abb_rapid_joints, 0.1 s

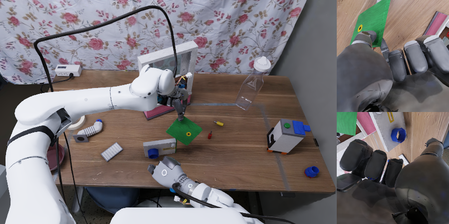R joints -76 -48 -33 -154 -96 7 38, 295 28 147, 43 1 -90, -66 -68 -33, 65, tips -47 -130 235, -44 -209 236, -13 -144 135, 8 -147 132, 29 -154 129. L joints -29 33 85 -116 1 55 -53, 485 -43 250, -41 5 -91, 91 -9 -41, 7, tips -54 157 221, -55 171 221, -25 147 126, -5 153 128, 13 161 121. Camera -9 17 968, 59 -1 -81, 1 -100 2
T_ROB_R: MoveAbsJ [-76.2,-48.3,-33.1,-154.0,-95.7,7.3,38.0], vmax, fine, tool0;
T_ROB_R: g_MoveTo 65.3;
T_ROB_R: Set_thumb [-47.3,-130.5,235.1];
T_ROB_R: Set_index [-44.3,-208.8,236.4];
T_ROB_R: Set_middle [-12.7,-143.6,134.5];
T_ROB_R: Set_ring [7.8,-147.0,131.7];
T_ROB_R: Set_little [28.6,-153.7,128.9];
T_ROB_L: MoveAbsJ [-29.5,33.2,85.4,-116.0,0.6,55.0,-53.2], vmax, fine, tool0;
T_ROB_L: g_MoveTo 7.5;
T_ROB_L: Set_thumb [-53.6,156.5,220.8];
T_ROB_L: Set_index [-55.0,171.5,221.5];
T_ROB_L: Set_middle [-24.9,147.3,126.0];
T_ROB_L: Set_ring [-5.1,153.5,128.1];
T_ROB_L: Set_little [12.8,160.8,120.5];

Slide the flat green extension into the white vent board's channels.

T_ROB_R: MoveAbsJ [-68.1,-43.5,-40.0,-154.7,-100.6,16.4,47.2], vmax, fine, tool0;
T_ROB_R: g_MoveTo 68.0;
T_ROB_R: Set_thumb [-47.2,-130.7,235.2];
T_ROB_R: Set_index [-44.2,-208.5,236.4];
T_ROB_L: g_MoveTo 0.0;
T_ROB_L: Set_thumb [-53.7,156.1,221.0];
T_ROB_L: Set_index [-55.1,171.7,221.6];
